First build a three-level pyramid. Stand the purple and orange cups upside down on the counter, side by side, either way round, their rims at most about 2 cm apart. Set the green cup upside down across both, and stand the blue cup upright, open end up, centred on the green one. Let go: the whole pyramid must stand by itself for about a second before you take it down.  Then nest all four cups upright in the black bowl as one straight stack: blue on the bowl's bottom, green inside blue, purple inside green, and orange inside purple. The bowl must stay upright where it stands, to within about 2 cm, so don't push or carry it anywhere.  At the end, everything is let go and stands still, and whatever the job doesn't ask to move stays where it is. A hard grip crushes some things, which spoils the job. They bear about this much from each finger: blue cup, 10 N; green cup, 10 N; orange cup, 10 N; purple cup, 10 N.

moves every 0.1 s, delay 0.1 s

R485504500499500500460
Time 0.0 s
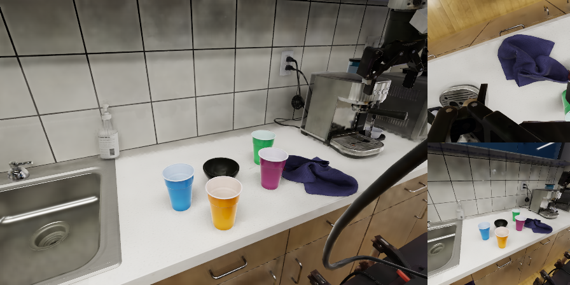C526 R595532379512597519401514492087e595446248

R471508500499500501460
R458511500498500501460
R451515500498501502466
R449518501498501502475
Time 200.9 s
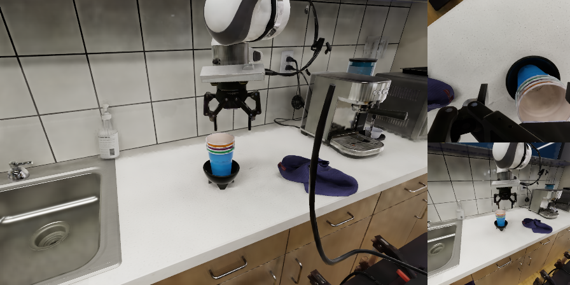C526 R508561391505600498401506510087e575446309

R498501502
R498501502
R498501502
R498501502
R498501502
R498501502
R498501502
R498501502
R499500501
R499500501
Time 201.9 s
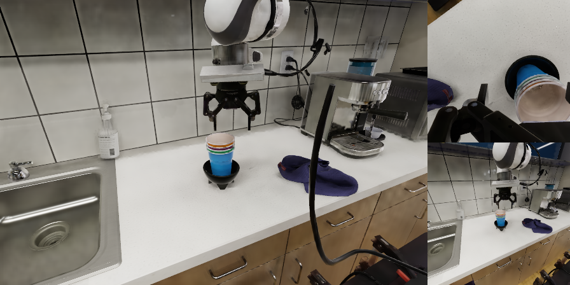C526 R508561392505600498401505510087e575446310

hold
hold
hold
hold
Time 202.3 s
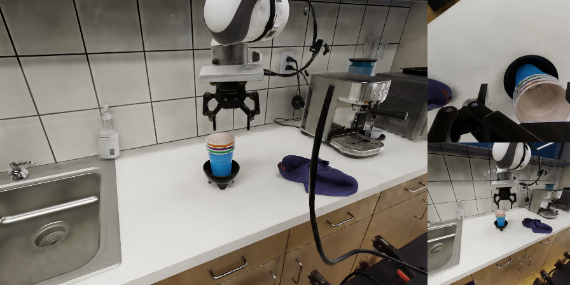C526 R507561392504600498401505510087e575446310

hold
hold
hold
hold
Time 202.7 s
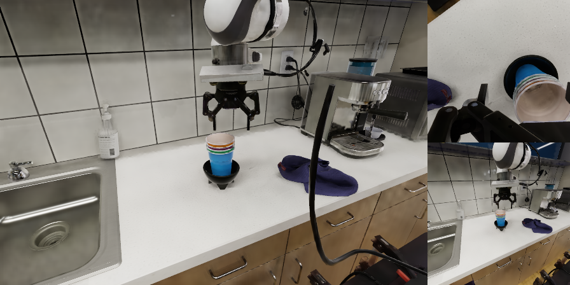C526 R507561392504600498401505510087e575446310

hold
hold
hold
hold
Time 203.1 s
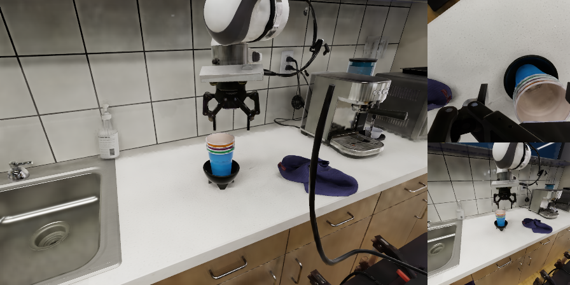C526 R507561392504600498401505510087e575446310

hold
hold
hold
hold
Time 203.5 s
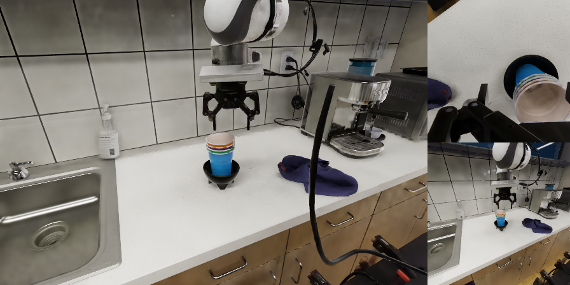C526 R507561392505600498401505510087e575446310

done
